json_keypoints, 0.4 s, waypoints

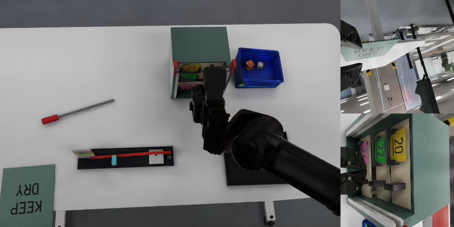R 588 -115 47, 76 2 -65, 2 -100 0, 0. L 188 309 34, 84 53 -12, 24 -16 96, 27. Camera 174 11 858, 38 -4 -92, -2 -100 4
{"right": {"points": [496.5, -117.6, 124.7, 587.9, -105.5, 47.3, 588.3, -125.5, 47.3]}, "left": {"points": [87.2, 244.9, 48.7, 193.2, 305.2, 56.3, 182.0, 312.5, 11.5]}}

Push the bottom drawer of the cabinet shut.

{"right": {"points": [496.6, -117.6, 124.7, 588.1, -105.5, 47.3, 588.5, -125.5, 47.3]}, "left": {"points": [94.2, 225.2, 18.4, 186.7, 303.1, 35.5, 181.9, 305.4, -9.7]}}
